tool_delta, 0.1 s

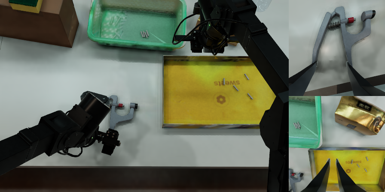R 165 758 456, -5 98 21, 100 5 0, 15. L -120 834 239, 9 96 26, 95 -1 -30, 74. Camera 850, 2 92 39, 100 -2 0

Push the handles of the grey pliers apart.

R465554508494489505503 L499501493499499502495
